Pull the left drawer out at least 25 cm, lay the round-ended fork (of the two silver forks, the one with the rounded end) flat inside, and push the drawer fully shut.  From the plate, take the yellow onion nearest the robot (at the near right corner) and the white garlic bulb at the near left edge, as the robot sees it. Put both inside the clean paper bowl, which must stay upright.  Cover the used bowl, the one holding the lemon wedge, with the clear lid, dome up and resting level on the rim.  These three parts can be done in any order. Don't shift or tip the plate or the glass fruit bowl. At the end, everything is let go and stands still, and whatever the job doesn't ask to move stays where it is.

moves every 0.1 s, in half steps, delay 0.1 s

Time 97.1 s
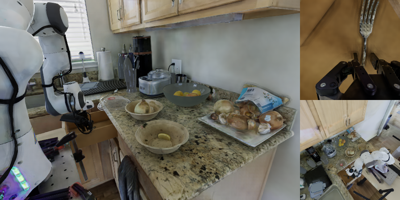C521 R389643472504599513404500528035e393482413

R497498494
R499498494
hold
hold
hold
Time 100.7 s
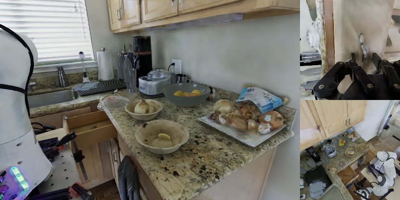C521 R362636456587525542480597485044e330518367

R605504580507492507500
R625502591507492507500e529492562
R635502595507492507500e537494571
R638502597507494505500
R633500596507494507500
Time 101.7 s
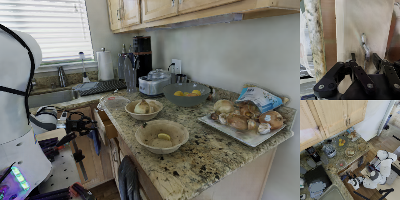C521 R409634481587526542478597485044e342517387

R557512558507490503500
R536512553507490503500
R521514547507488503500
R515516546508488503500e528518522
R513516545508488503500e528516522
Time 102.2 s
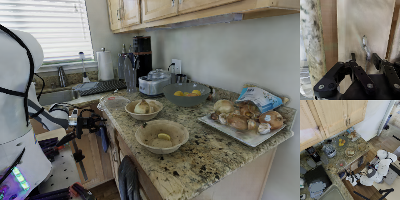C521 R420633486587526541478597486044e348518394

R510516543507488503500
R510516539507490503500
R506516538507490503500
R509514537507492503500e530510524
R516514540507492503500e534510527
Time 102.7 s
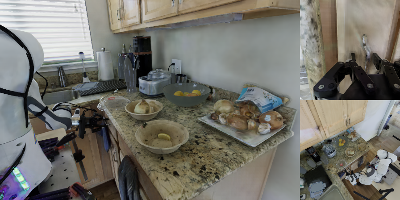C521 R421634487587526543478597485044e350518395

R516512538507492503500
R500500500500500500500
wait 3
R476496487
R450494475
R415484458
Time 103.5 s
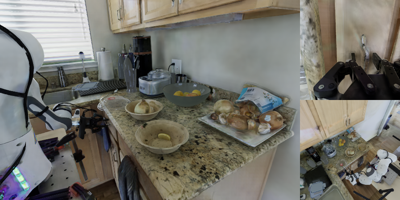C521 R421634486587526542478597485044e349517395

R383474446502500498500
R389428462506506489500
R408388481512514482500e470438472
R442360506515518478500e484440486
R467352521515522478500
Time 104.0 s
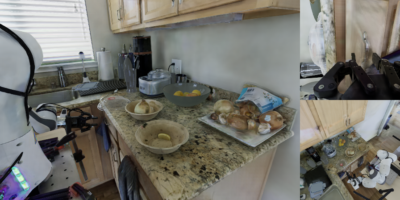C521 R405621480591515539487599491044e343511389

R480370529514520482491
R482390529512516484491
R483434525509508491494
R485470518505502495500
R486494514
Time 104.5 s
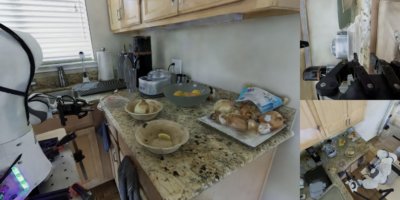C521 R404600482596503529497600498034e342503389

R486502514
R486504514
R486504514
R486504514
R490506512
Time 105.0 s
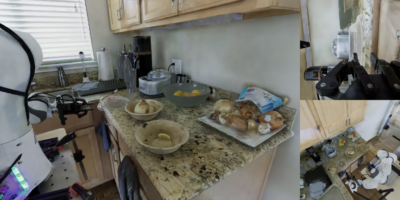C521 R403600483596503529497600498034e343503389

R493506507
R499506504
R500504502
hold
hold
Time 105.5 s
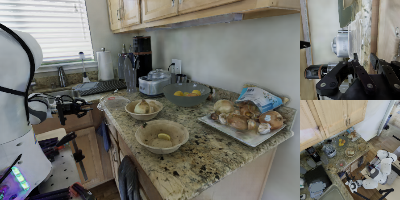C521 R402601484595503530498600499034e343505389

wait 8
R521502503500502502500
R539504506
R550506511
R552508513499500504500
R547510515
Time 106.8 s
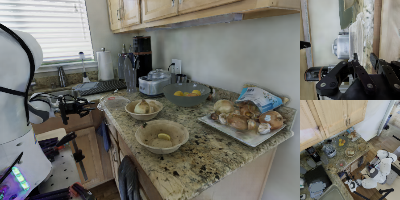C521 R407600485596502528498600499034e344505390

R539510515
R524508511500494502500
R511508508500492502500
R503508508500492500500
R499506508498492500500
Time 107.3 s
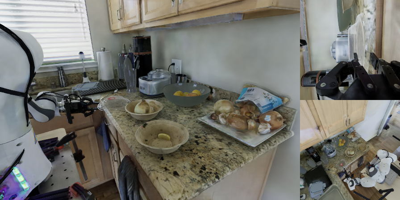C521 R412601486596504526496600499034e346505392

R499506508498492500500
R499506508498492500500
R501504506500492500465
R501502504500494500465
R500500502500496500469
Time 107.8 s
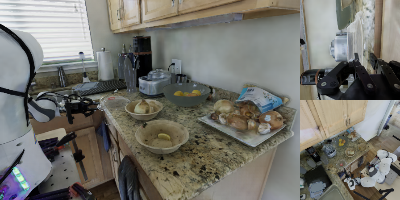C521 R412602487596505529496600499020e346505392

R498496500500498500479
R498496500500500500489
R498496500500500500490
R498498498500500500491
hold
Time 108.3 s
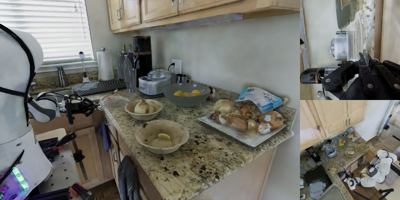C521 R412602487595504530496600499009e345504392

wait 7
R498472502
R496446503502502498491
R495408505
R490378503499502496491
R495358495
R499350482495506495491
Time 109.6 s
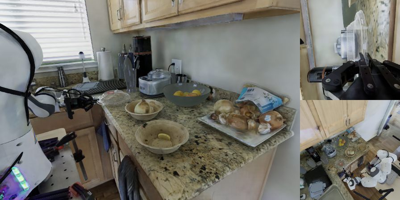C521 R411585490595501531498600503009e344495389

R530370441493514495491
R559392404493522497491
R586426372492526497491
R600448354492530497491
R605460345494532499491e534414487
